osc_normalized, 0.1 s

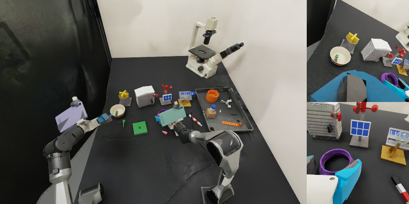R 480 -73 35, 80 32 -50, 37 -93 0, 110. L 330 260 269, 87 -15 -47, 9 -89 46, 33. Camera -112 -6 858, 66 1 -75, 1 -100 -1

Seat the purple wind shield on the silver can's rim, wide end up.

[-0.005, -0.005, -0.011, -0.004, 0.009, -0.002, -0.46, 0.000, 0.000, 0.000, 0.000, 0.000, 0.000, 0.56]
